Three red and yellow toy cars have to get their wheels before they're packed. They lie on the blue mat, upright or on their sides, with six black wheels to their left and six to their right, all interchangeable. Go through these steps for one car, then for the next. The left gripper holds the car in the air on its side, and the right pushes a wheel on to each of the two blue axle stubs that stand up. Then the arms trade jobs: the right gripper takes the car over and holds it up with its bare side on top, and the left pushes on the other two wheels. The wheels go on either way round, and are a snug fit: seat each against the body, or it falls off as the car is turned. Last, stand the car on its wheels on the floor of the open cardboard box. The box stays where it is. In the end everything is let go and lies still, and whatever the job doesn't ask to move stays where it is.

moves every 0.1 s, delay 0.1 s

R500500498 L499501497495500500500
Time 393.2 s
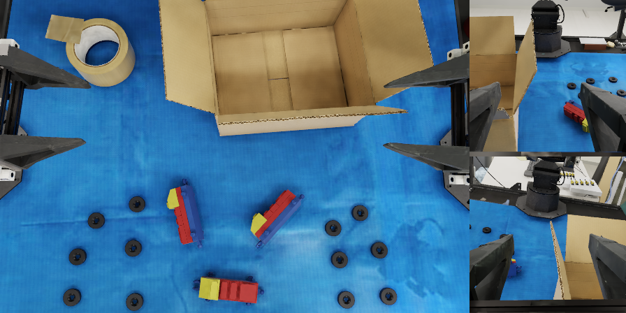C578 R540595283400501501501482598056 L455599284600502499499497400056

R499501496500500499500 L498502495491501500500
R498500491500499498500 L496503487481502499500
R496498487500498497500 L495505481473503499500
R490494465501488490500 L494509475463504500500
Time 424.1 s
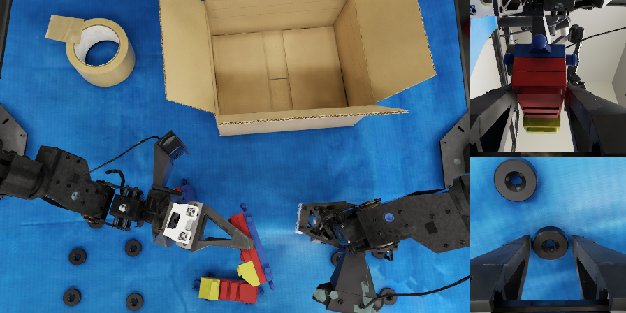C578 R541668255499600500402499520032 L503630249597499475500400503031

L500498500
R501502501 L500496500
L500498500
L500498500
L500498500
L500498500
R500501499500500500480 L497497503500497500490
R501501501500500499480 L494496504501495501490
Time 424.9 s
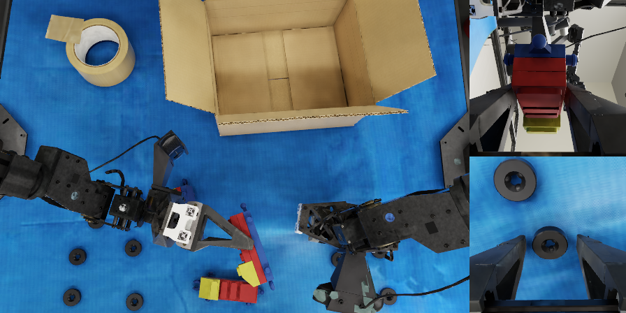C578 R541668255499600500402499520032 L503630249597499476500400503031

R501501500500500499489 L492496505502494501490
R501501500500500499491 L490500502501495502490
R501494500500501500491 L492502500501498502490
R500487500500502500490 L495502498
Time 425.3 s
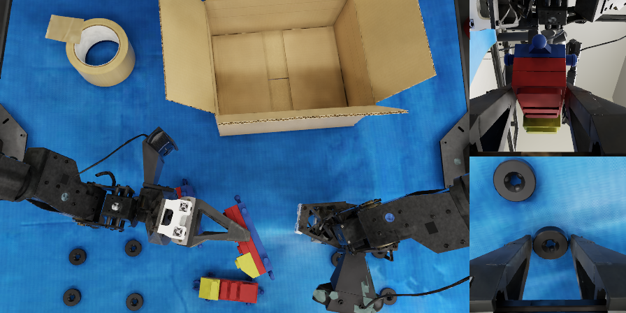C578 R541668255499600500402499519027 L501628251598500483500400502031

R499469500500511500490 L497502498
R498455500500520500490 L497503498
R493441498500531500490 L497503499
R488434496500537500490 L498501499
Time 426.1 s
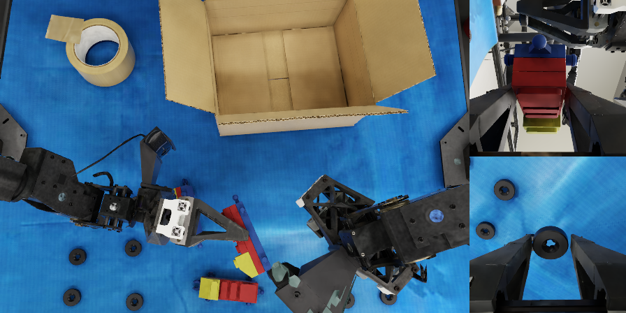C578 R532633251497600500437499577027 L501628251599500483501400502031

R453460481499537500490 L498503499
R453469481499534500490 L497501497
R458487485500524500490 L497503498
R463501488500516500490 L498501499
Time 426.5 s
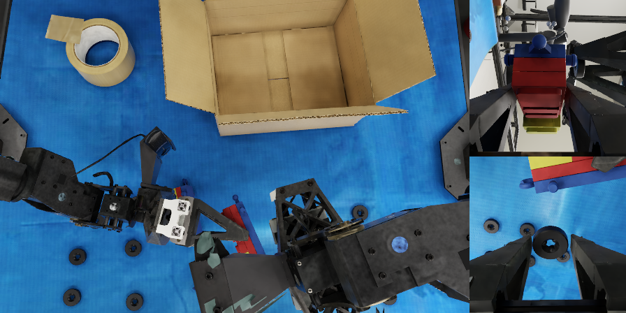C578 R516619245497600499478500598027 L501628251599500483501400502031

R474508492500508500490 L497501497
R482509496500505500490 L498501498
R491506499 L497502498
R496502500 L498502498
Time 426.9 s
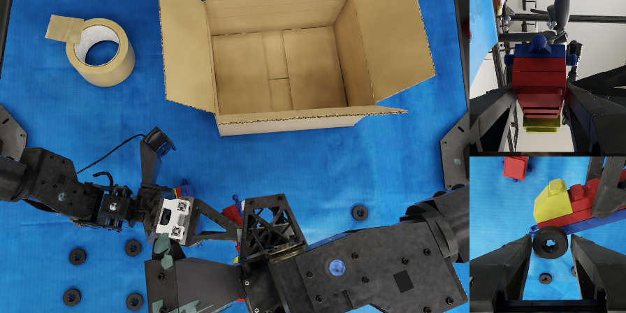C578 R507621242497600500488500599027 L501628251599500483501400502031

R498499501 L497501499
R498500501 L498502498
L497502497
R498500501 L497502498
R498501502 L498502498
L497503498
R498500501 L498502499
L498503499
L498501498
L498502499
R498499502 L498502498
R499501501 L498502498
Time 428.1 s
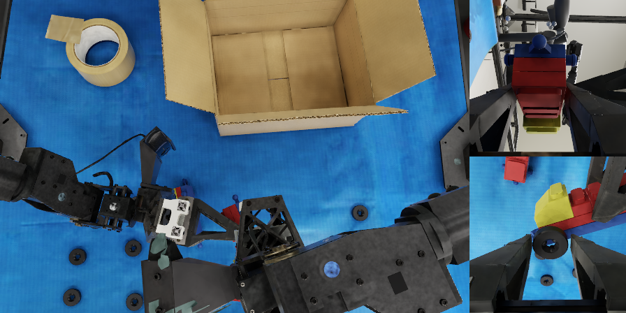C578 R507621242497600500489500599027 L501628251599500483501400502031

L497503498
L498502498
L497502498
L498502498
L498502499
L497503498
L497503498
L497502499
L497502498
L497502497
L498502498
R499495501 L498502498
R499492500 L498501498
R500486504500500501490 L498502498
R503483506499500502490 L498502498
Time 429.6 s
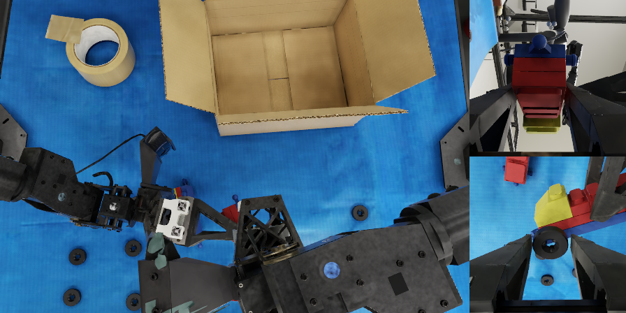C578 R506620242497600500489500599027 L501628251599500483501400502031

R505488507 L498501498
R506491507500500501490 L497502498
R506496505 L498503498
R505495503 L497502497
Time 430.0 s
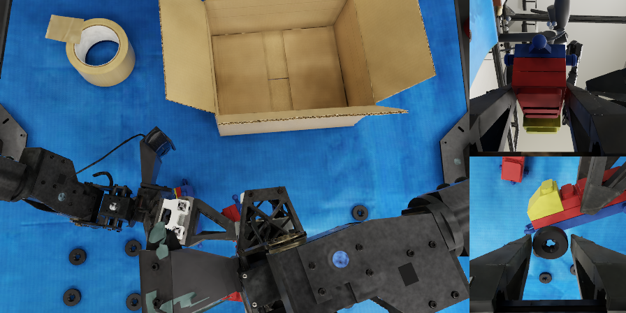C578 R507618244496600500490500600027 L501628251599500483501400502031

R504494502 L497502497
R504494502 L498502499
R504494502 L498502498
R504494502 L498502498
R504495501 L498501498
R504496501 L498502498
R504496501 L498502498
R504494501 L498502498
R504495502 L498502498
R504494502 L498501498
R504495502 L498500498
R502496502 L498502498
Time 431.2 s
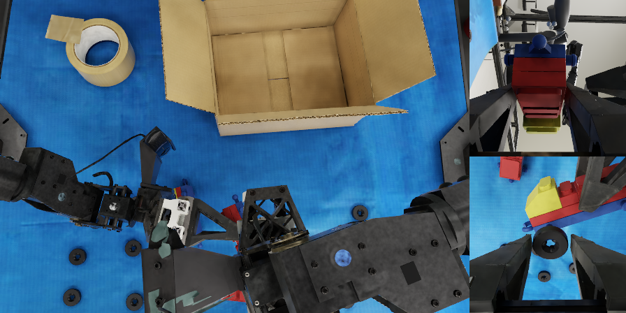C578 R507618244496600500490500600027 L501628251599500483501400502031

R502497501 L498502498
R503498501 L497502497
R502497501 L498502498
R502497500 L497502498
R502497501 L498502498
R502497501 L498502498
R502497501 L498501498
R502497501 L498501498
R502497501 L498501498
R502496500 L498502498
R503498500 L498502498
R503500500 L498502498
R502503499500499499490 L497502498
R501505499 L498501499
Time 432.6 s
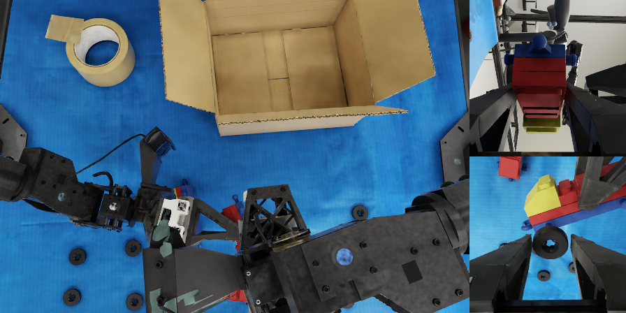C578 R508618245497600500490499600027 L501628251599500483501400502031

R502507499 L497503498
R501508498 L498502498
R501507498 L497502497
R502508499 L497503498
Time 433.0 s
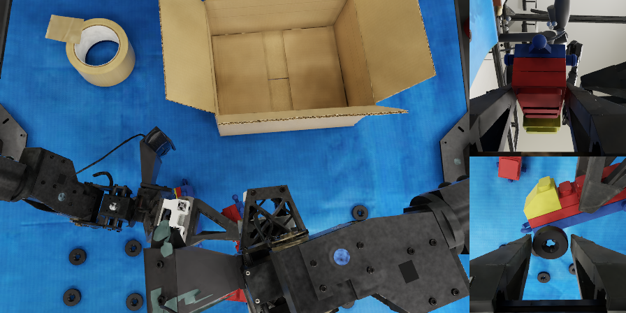C578 R507619245497600500490499600027 L501628251599500483501400502031

R502509498 L498502498
R503508499 L498502498
R502508499 L498502497
R502508498 L498502499
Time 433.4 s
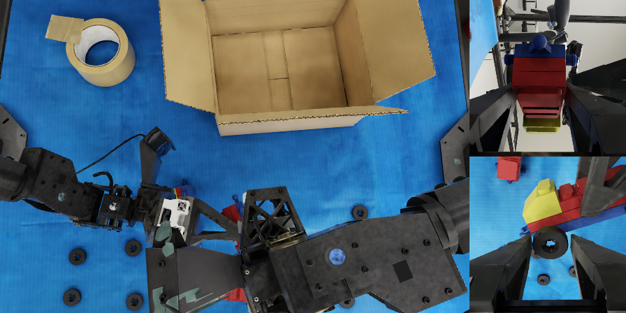C578 R508621245497600500490499600027 L501628251599500483501400502031

R502508499 L498502498
R502508499 L497502497
R502509498 L497501497
R502508498 L498501497
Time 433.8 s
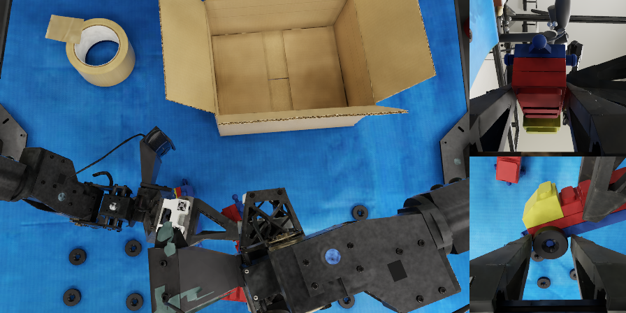C578 R508624244497600500490500600027 L501628252599501483501400502031

R502509499 L497503497
R502511500 L498500498
R500500500500500500490 L498500498
R500500500 L499498497
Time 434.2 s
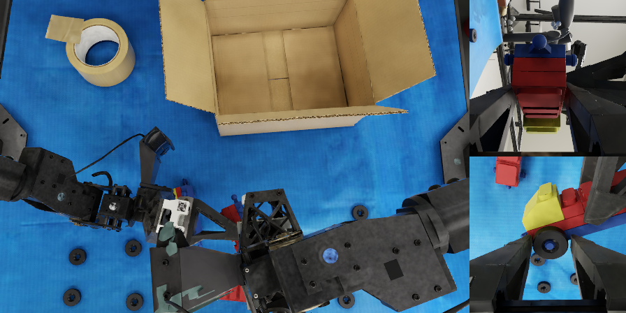C578 R507625244496600500490500600027 L501629252599502483502400501031

L499498497
L499498498
L499498497
R500501499500498500490 L499499497
R500503499 L499499497
R500505499 L499499498
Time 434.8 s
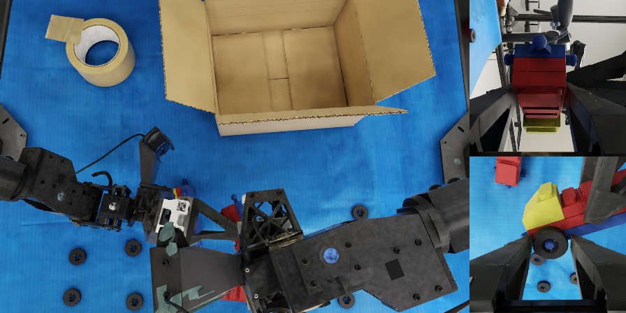C578 R507625244496600500490500599027 L501629252599502483502400502031

R500508500 L499499497
R501511500 L499498497
R501513500 L499499497
R502514501 L500496497
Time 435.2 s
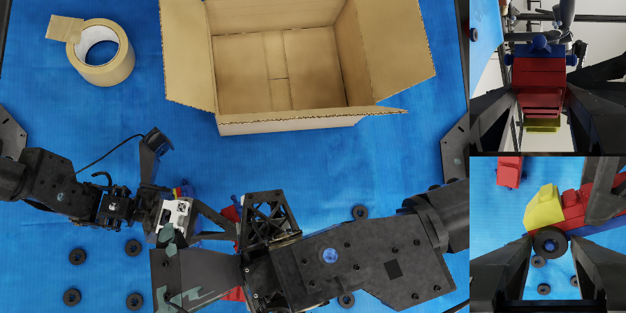C578 R507626244495600499489500599027 L500630251598503483503400501031

R502514501 L500495498
R500500500500500500490 L500494497
R500500500 L500494497
L500494497
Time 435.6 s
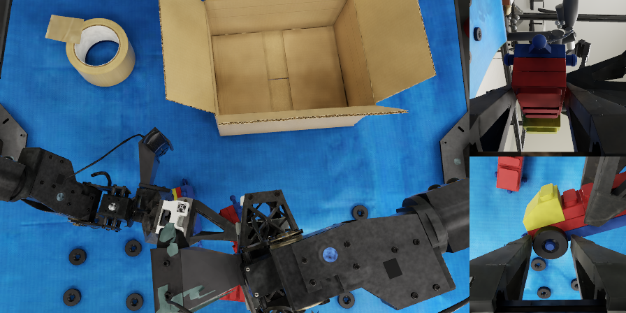C578 R507627244494600499489500599027 L500630251598503483504400501031

R500502500 L501495498
R501503501 L500495497
R500502500500500500517 L500495497
R500502501500500500517 L501495497
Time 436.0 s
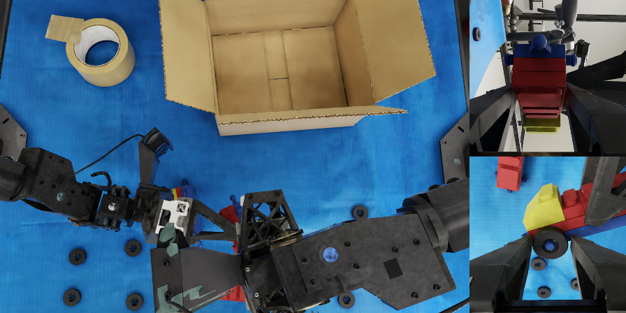C578 R507626244494600499489500599029 L500630251598503483503400501031

R501502500500500499511 L501496498
L501495497
L501496498
R501502501 L501496498
R501494500 L500496498
R501486500 L500496497
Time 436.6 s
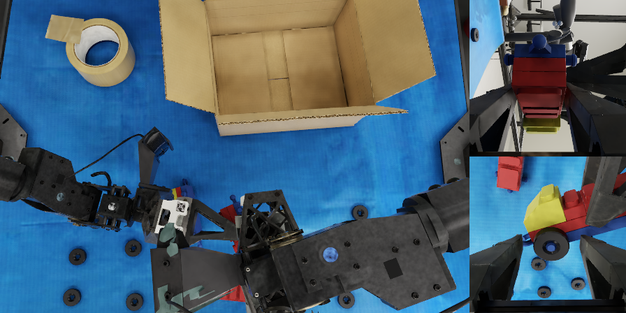C578 R507626244494600499489500599042 L500630251598502483503400501031

R506476500501496500500 L500495497
R512468499501493500500 L500497497
R532493498501483499500 L500497497
R548519495501474500500 L500498497
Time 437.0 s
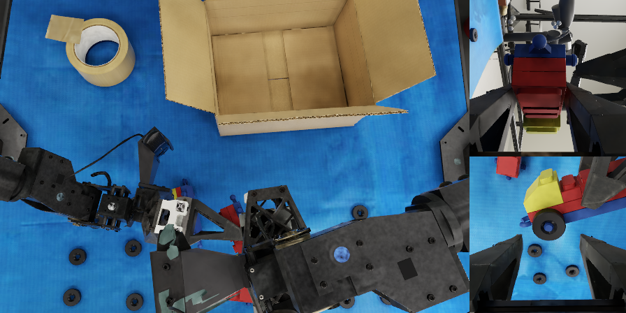C578 R510621245497600500484500599042 L500629251599502483502400501031

R558540492501469499500 L500497497
R560547491501468498500 L500497497
R559553495501469497500 L501497497
R556556496501469497500 L501498498
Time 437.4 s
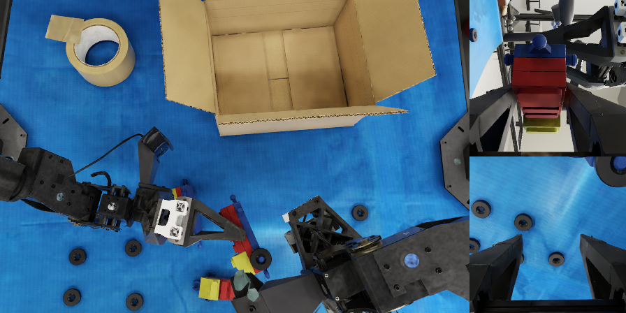C578 R528634244498600500449499586042 L500629251599502483502400501031

R545558497501471498500 L500496498
R535557497500473498500 L501497497
R523551498501480498500 L500498497
R516547500501487497500 L500497497
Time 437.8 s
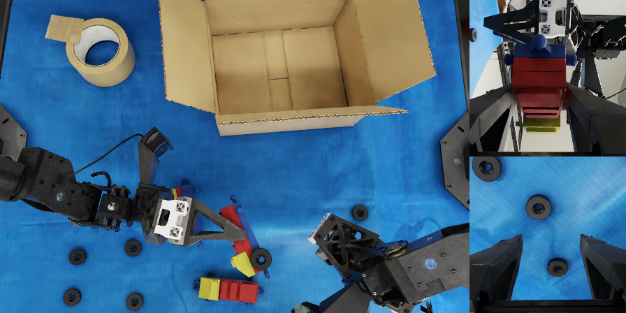C578 R542652243500600501423499563042 L500629251598502483502400501031

R511536500501493497500 L500498497
R509527500501496498500 L500498497
R506517499 L500497497
R507510499 L500497496
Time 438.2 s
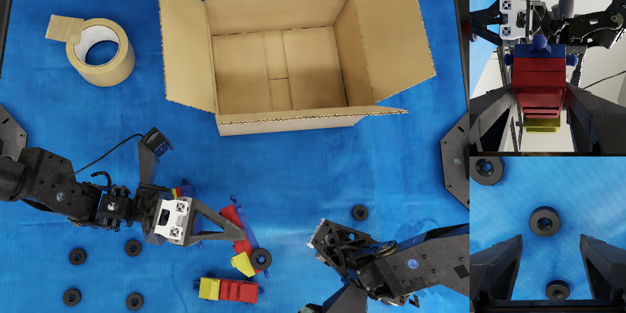C578 R543662243500600501418499557042 L500629251598502483502400501031

R507508501501499498500 L500498497
R508507500501498497500 L501497498
R507506500501498498500 L500497498
R508507501501498497500 L501497498
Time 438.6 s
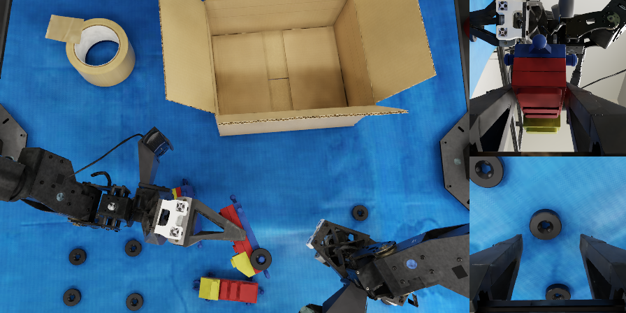C578 R544663243500600501418499557042 L500629251598502483502400501031

R507506500 L500497496
R506506501 L500497497
R507507501 L500497496
R505505500 L501498498
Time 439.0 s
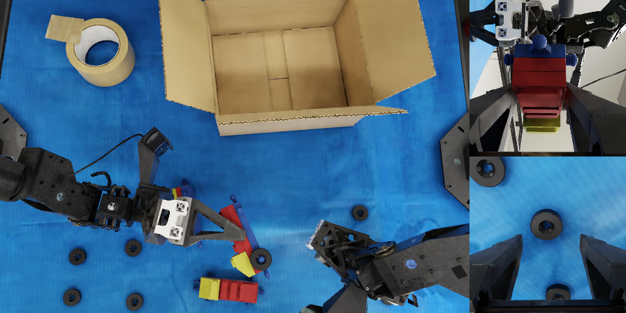C578 R544663243500600501417500556042 L500629251598502483502400501031

R506506501 L501497497
R506506501 L500497497
R506506501 L500497497
R505505500 L500498497
R505506501 L501498497
R506505500 L500497498
R506506501 L500497498
R506505501 L500498497
R505505501 L501497496
R505506501 L500497498
R506505500 L501497498
R505506501 L501498498
R505506501 L500498497
R506506500 L500497497
R505505501 L501498497
R507508500 L500497497
R507510498 L500497497
R508513497 L500498497
R509514498501500497500 L500498497
R509514498502500497500 L500497497
R508514499 L500499496
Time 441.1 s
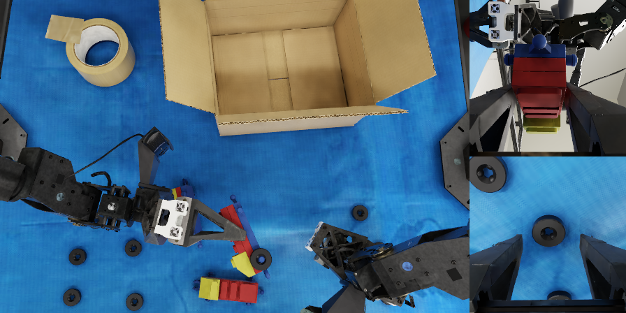C578 R544665242501600501417500556042 L500629251598502483502400501031

R507512499 L500498498
R506512499 L500498497
R507512501 L500498497
R507511501 L500497497
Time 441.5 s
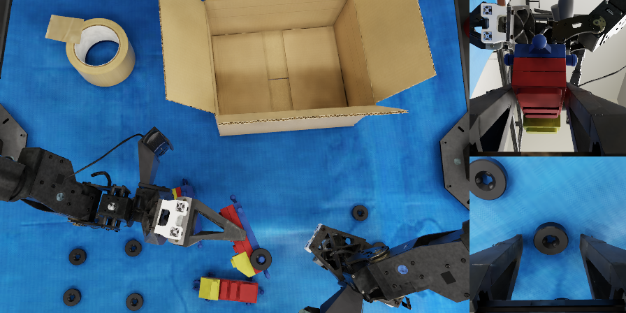C578 R544667241501600501417500556042 L500629251598502483502400501031

R507511501 L500498497
R507511502 L500499497
R507511501 L500499497
R500500500500500500500 L500497497
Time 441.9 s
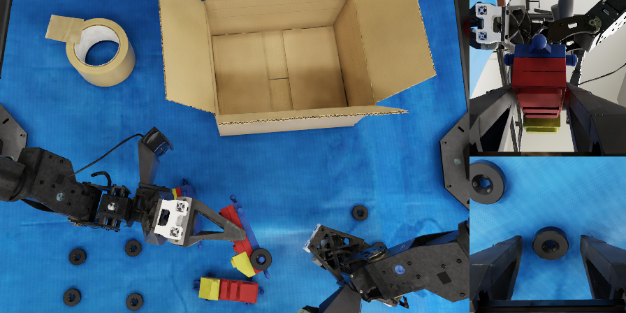C578 R544669241501600501417500556042 L500629251598502483502400501031

R500500500 L501497496
R503502502 L500499497
R502502501 L500498497
R502502501501500499475 L500498497
R502501500500500499475 L500498497
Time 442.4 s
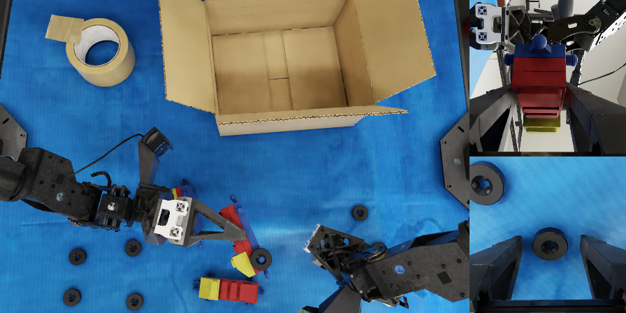C578 R544669241500600501417500556036 L500629251598502483502400501031

R502502500500500499486 L501497498
R502502500500500500491 L501497498
R502502500500500500491 L500499498
R502502501500500499491 L501498498
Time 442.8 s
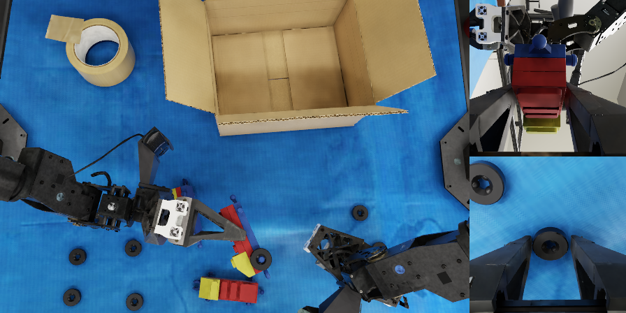C578 R544669241500600501417500556027 L500629251598502483502400501031

L500499497
R502502500 L500499497
R502493500 L500497497
R502485501 L500497498
R500463500 L500498497
R499447500 L501498496
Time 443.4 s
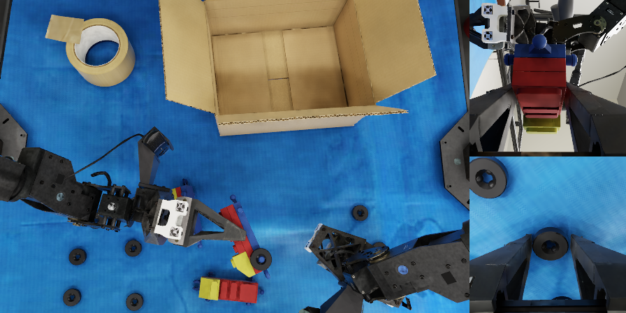C578 R544665242501600501417500556027 L500629251598502483502400501031

R490433504 L501497497
R483427508499500501490 L501498498
R468431515 L500498497
R457436522 L501497498
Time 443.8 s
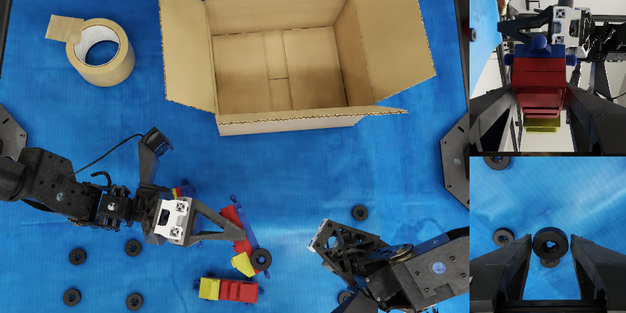C578 R539643243501600501417500555027 L500629251598502483502400501031

R448444527499501501490 L500498497
R444453529 L501498498
R443462529499501500490 L500499497
R444466527 L500498497
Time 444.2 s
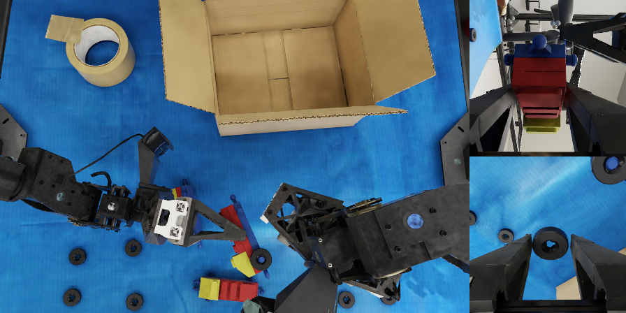C578 R521622252499600500417499556027 L500629251598502483502400501031

R452484520 L500499497
R458499514499501500490 L500497498
R470508507 L500498497
R480511504 L500498496
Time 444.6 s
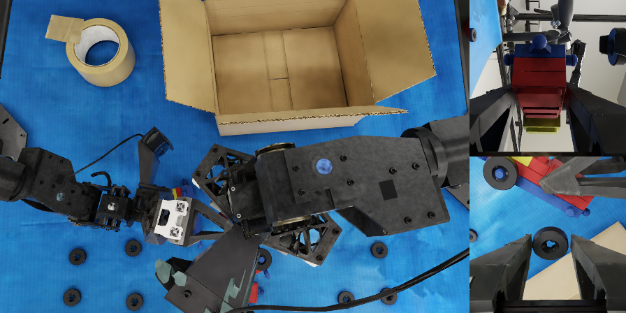C578 R504617259498600500418499557027 L500629251598502483502400501031

R491506500 L500497497
R496502500 L500499497
L501498498
L500497497
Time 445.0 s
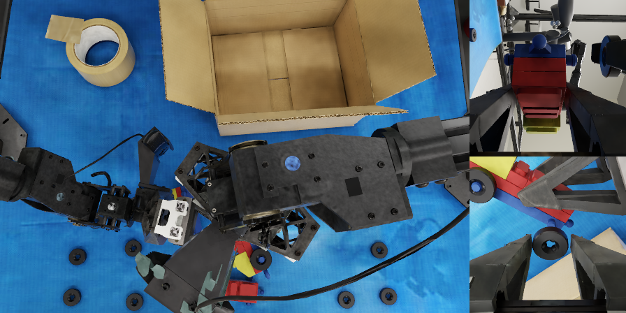C578 R500619260498600499418499557027 L500629251598502483502400501031

L500499497
R499500498 L500499498
L500499497
L500497497
L500498497
L500497497
L501499498
L501498498
L501498498
L500498497
L500498496
L500498497
L500499497
L501498498
L501499498
L501497498
L500498497
L500497497
L500498497
L501498498
L500498497
R500503499 L500498498
R499507501 L501498497
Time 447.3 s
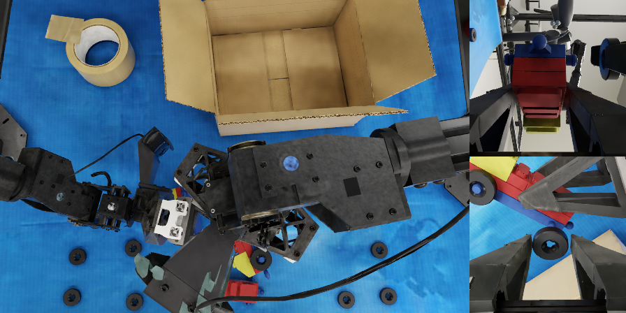C578 R500619260498600499418499557027 L500629251598502483502400501031

R500508500 L500498499
R501511500500500498490 L500498498
R501509500 L500498497
R502510500 L500499497
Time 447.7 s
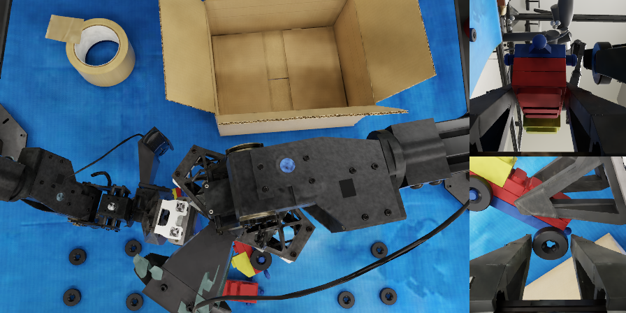C578 R499621260497600498418499557027 L500629251598502483502400501031

R503509502 L500499497
R502509502 L500498498
R502507501 L500497498
R502509501 L501498498
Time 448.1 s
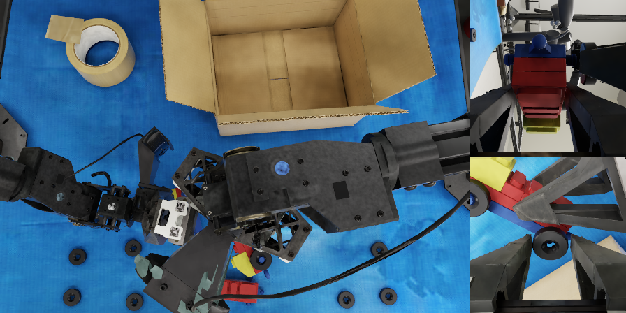C578 R499623259498600498417499556027 L500629251598502483502400501031

R503509502 L500499497
R502509501 L500499498
R500500500500500500490 L500498498
R500500500 L501497498
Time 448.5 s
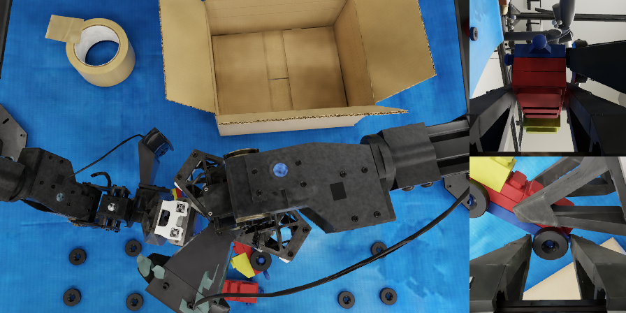C578 R499625259498600498417500556027 L500629251598502483502400501031

L501497498
L500498498
R500501499 L500498498
R500502500500500501490 L501498498
R500505500 L501498499
R500506500 L501498498
R500506501 L500498499
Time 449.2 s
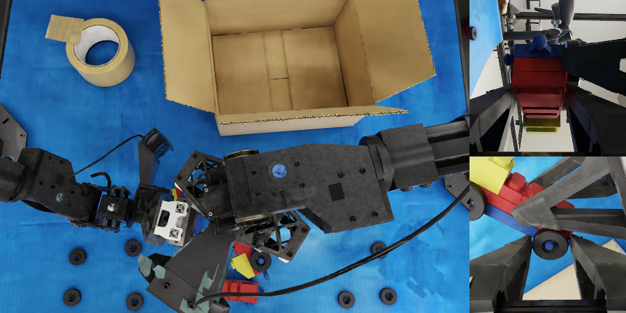C578 R499626259498600498417500556027 L500629251598502482502400501031

R501508500 L501498499
R501510501 L501497500
R500500500 L501496498
R500500500500500500490 L501496499
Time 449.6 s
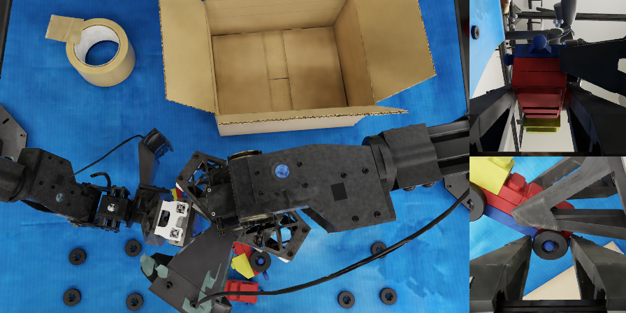C578 R499626259497600498417499556027 L500630251598503482503400502031

L501495499
L502495498
L501495498
R500501501500500500524 L501496499
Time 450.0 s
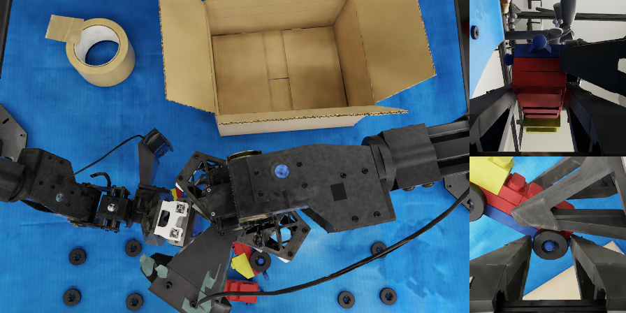C578 R499626259497600498417499556027 L500630251598503482503400502031

R500501502500500500524 L501496499
R501501500500500500516 L502496499
R502501500 L501497499
R502501500 L501498499
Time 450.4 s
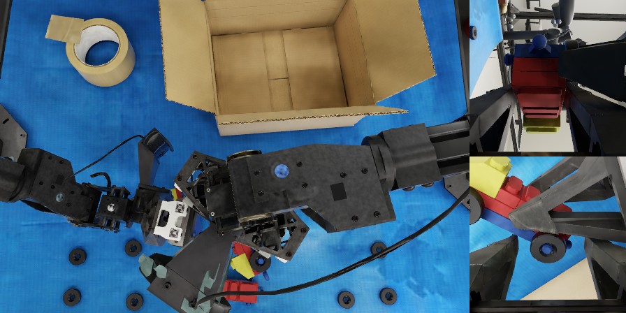C578 R499626259496600498417498556049 L500629251598502482502400502031

R502501502 L500498499
R503500501 L501497498
R502493501 L500498499
R503485502 L501498498
R502468499501495500500 L501499498498499503490
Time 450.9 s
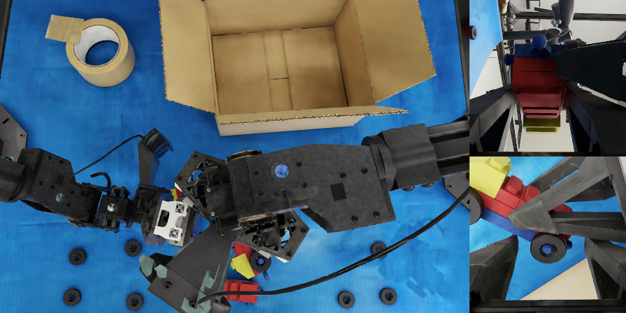C578 R499626259496600498417498556049 L500629251598502482502400502031

R502454497501491501500 L500499498496499507490
R502461483502478501500 L500500496490499517490
R502477472504467501500 L499502493485499525490
R503490461505460500500 L498503491481498532490
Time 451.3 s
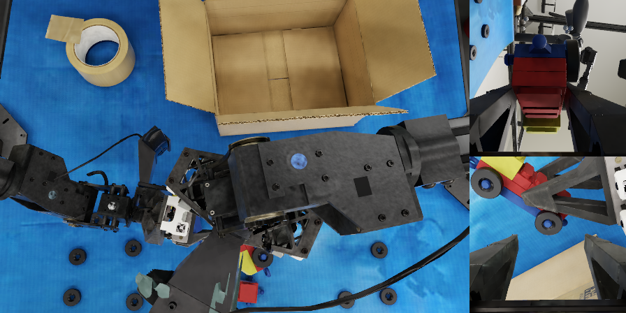C578 R499614258496600499409497541049 L500630252598514484516402510031

R502495458505459500500 L498503491479497535490
R501502462505460500500 L498503491478497537490
R502508466505461499500 L498504493478496539490
R502516479505464498500 L497504496479495540490
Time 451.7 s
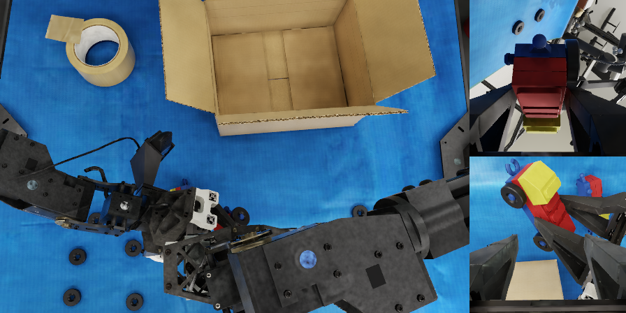C578 R499614244495600501401496490049 L499632248584550478554424535031

R501521492504468499500 L496503495480495540490
R501526502504475498500 L497502495482496538490
R502526508503480498500 L497506494483497537490
R503518508502488499500 L497507495486498532490
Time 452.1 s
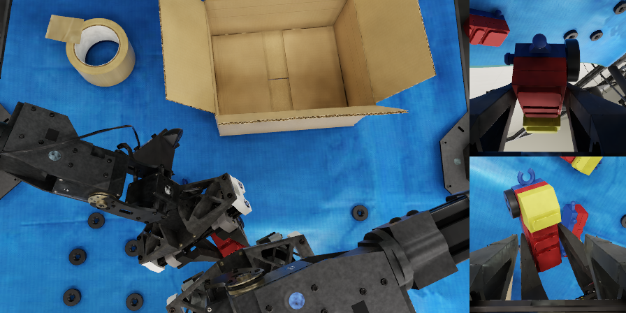C578 R499622240496600504412498452049 L498632247555577467579466552031

R502511509501494500500 L498505496488499526490
R503502506 L498504495492499519490
R503495504 L499504496494499514490
R503492503 L500502497497500508490
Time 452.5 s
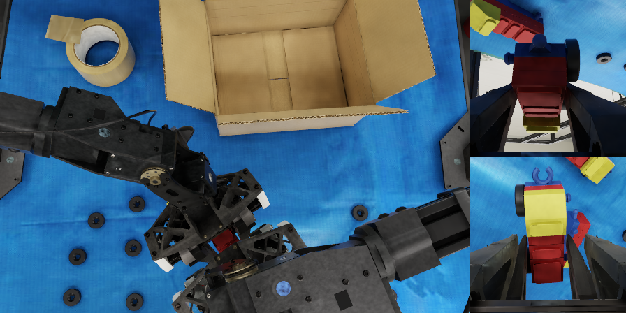C578 R499628242497600505416500445049 L498633246532585458584496555031

R503493502 L500502498498499504490
R503493502 L501501498
R504492501 L502501499
R503492503 L501502499
